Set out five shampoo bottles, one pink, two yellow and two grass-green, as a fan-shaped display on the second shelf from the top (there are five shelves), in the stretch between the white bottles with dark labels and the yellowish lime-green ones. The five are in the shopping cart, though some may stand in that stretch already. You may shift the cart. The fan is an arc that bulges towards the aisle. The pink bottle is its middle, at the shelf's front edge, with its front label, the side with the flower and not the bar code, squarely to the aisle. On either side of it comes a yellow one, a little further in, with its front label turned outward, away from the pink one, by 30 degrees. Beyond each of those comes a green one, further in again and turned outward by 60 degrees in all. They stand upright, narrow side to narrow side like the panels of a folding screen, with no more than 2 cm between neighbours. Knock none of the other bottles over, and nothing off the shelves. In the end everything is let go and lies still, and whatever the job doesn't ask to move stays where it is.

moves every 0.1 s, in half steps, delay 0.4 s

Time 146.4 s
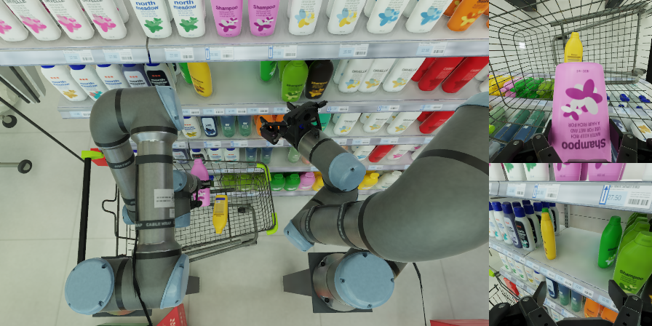C569 R517689369453543577586500552088 L450812352514595527401515498076

L540398509528504494490
L524440504516502497490
L512470501510502499490
L506486500
L502494500
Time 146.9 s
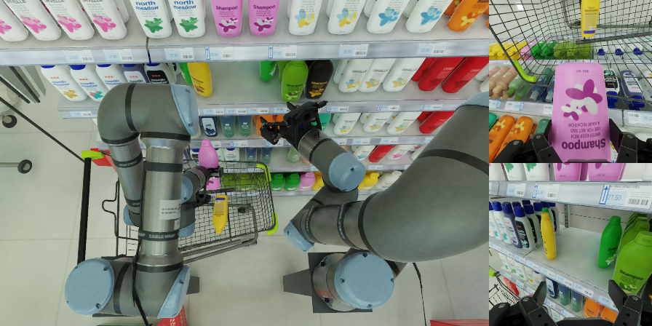C569 R517689369453543577586500552088 L463781360518581555402518507076

hold
hold
hold
hold
hold
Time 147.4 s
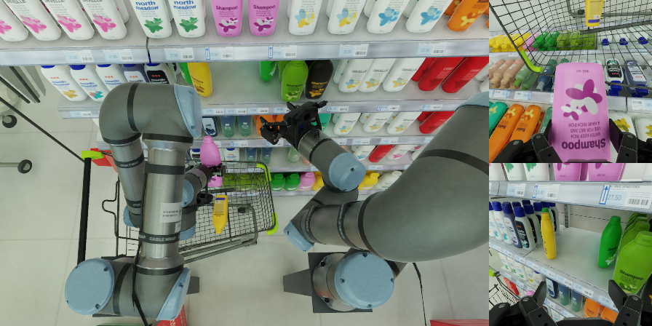C569 R517689369453543577586500552088 L465775361520577560402518509076

hold
L506472528512500503490
L528388592545504513490
L564264657589506520490
L563274646583506517490
L553316610567504512490
L573244603584500507490
L557298572564500504490
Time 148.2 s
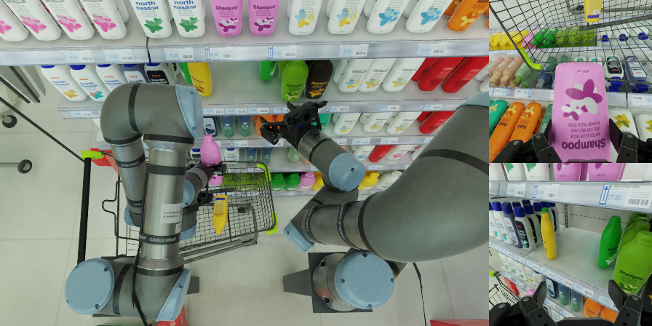C569 R517689369453543577586500552088 L466772364519574565402515511076

L576226569582496499490
L559284546564498498490
L554294530559496494490
L537356514540498495490
L524404508526498496490
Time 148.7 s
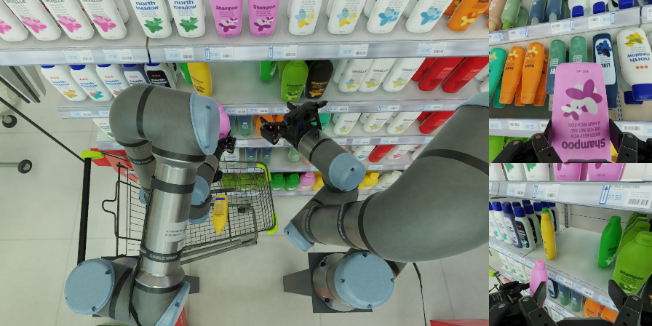C569 R517689369453543577586500552088 L475739383516543589401502517076

L514444503516498497490
L508468503508500499490
L504482502
L502488502
L502492502
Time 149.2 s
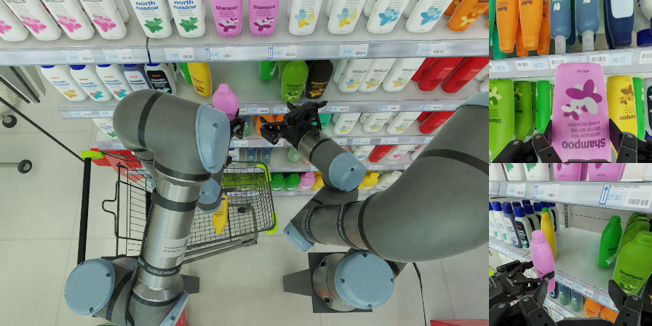C569 R517689369453543577586500552088 L482713387515518597401499516076

L500496500
hold
hold
hold
hold
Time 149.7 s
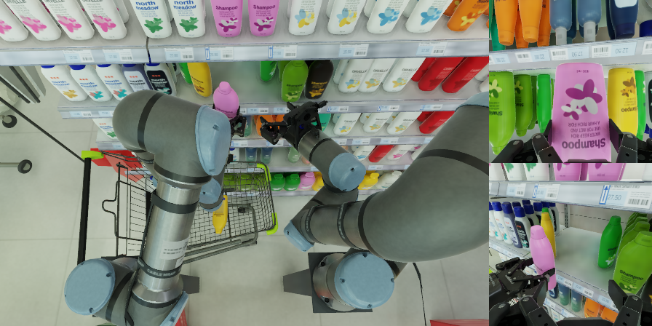C569 R517689369453543577586500552088 L483710387515515598401499516076

L497502512500490500490
L496502524500482500490
L496502536500474500490
L495502540500470500490
L497502544498472500490
L497504546498476500490
L497504546498480500490
L497504548500484500490
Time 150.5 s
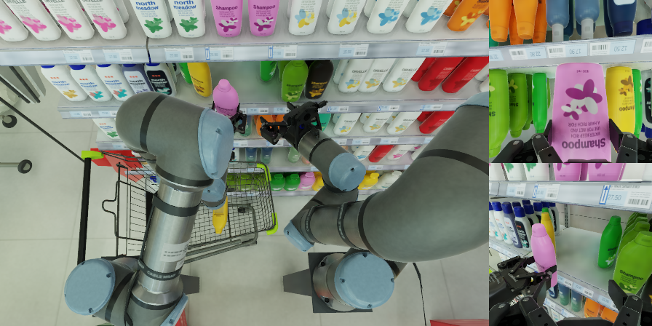C569 R517689369453543577586500552088 L483709391508515599400499508076

L497504548500484500490
L497504548500486500490
L497504550498486500490
L499504548498486500490
L499504548498490500490
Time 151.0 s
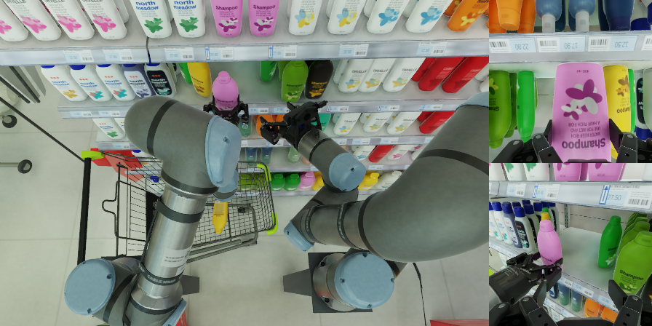C569 R517689369453543577586500552088 L482709397497515599400500497076

L499504548500492500490
L499504548
L497504550
L497504546
L498508538
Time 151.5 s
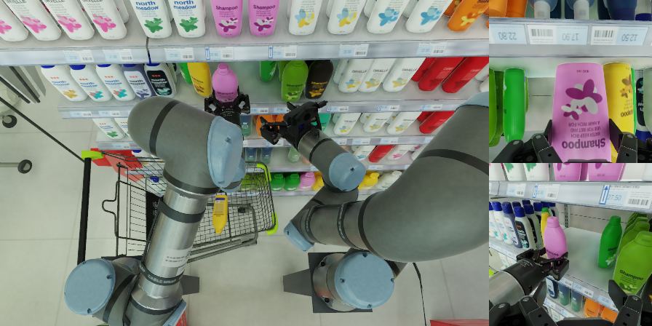C569 R517689369453543577586500552088 L481709404490515598400500490076

L498512530
L499518520
L499524512
L500522506
L500520504
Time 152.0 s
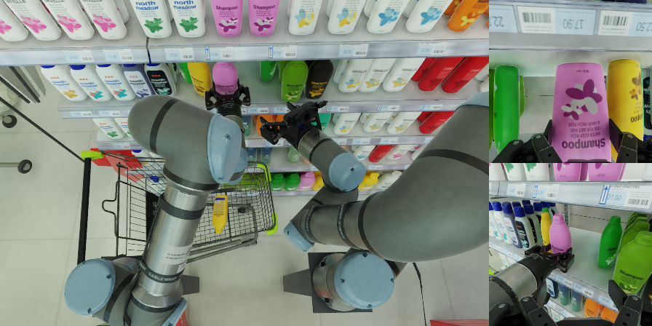C569 R517689369453543577586500552088 L481709411489515598401500489076

L500514502
L500510502
L500506500498500500514
L500506500498500500508
L500504500498500500508
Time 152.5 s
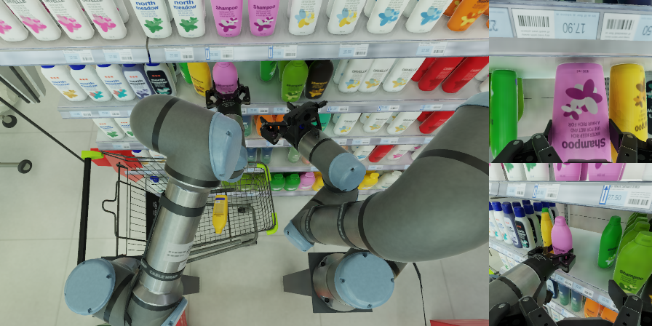C569 R517689369453543577586500552088 L481712413489515598401500489076

L500504500500500500508
L500502500500500500507
hold
hold
hold
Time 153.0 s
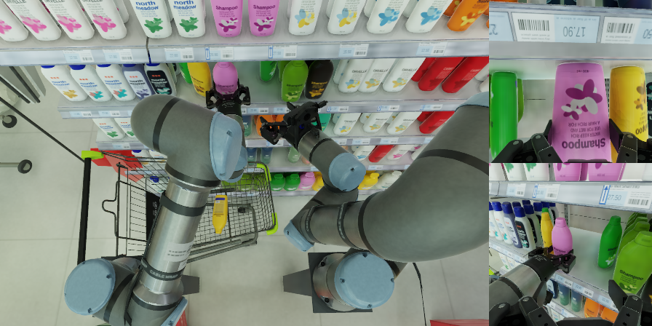C569 R517689369453543577586500552088 L481712413489515598401500489081

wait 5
L501500488
L502500476500502500500
L502500464
L505500456500504500500
L505496452
L505496450500506500500
L505496450
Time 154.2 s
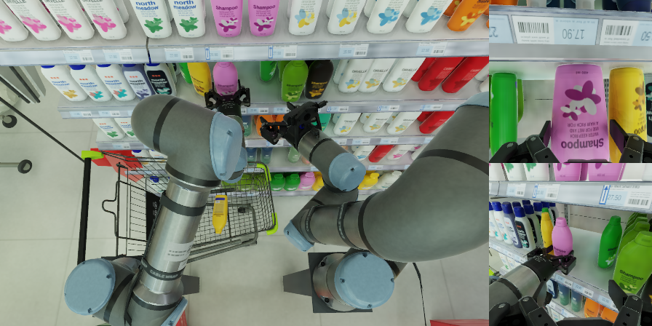C569 R517689369453543577586500552088 L481713412489515598401500489084

L505496448
L505496460
L503496460500508500500
L501496460500512500500
L501496456500516500500
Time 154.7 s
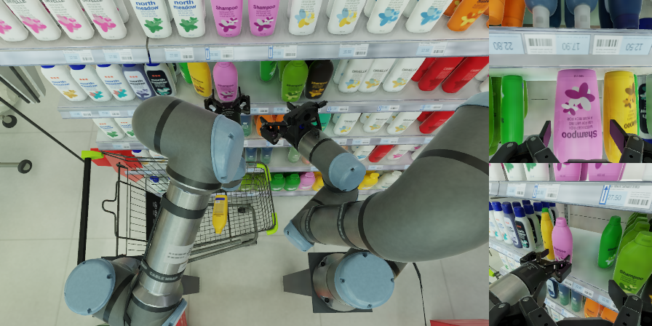C569 R517689369453543577586500552088 L481713405491516598400500491084

L499496454500518500500
L497496452500518500500
L497496452500518500500
L497496454500516500500
L497496458500516500500
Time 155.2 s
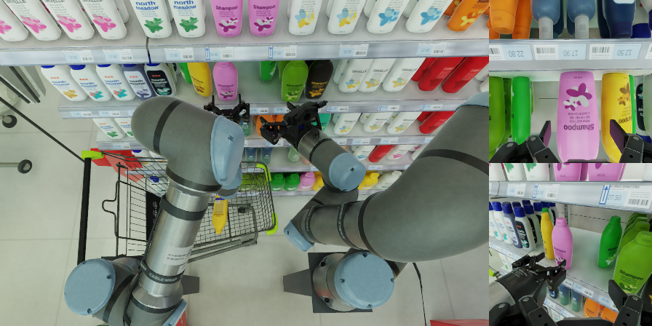C569 R517689369453543577586500552088 L482713399495516599400499496084

L498496468502512500500
L498494472502510500500
L498494474502510500500
L498498474500510500500
L498498474500510500500
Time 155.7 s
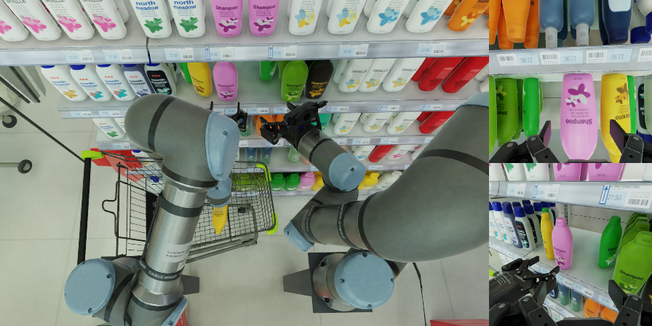C569 R517689369453543577586500552088 L481713392504516599400499505084

L498500476500510500500
L499500478500508500500
L499500480500508500500
L499500482500506500500
L497492478
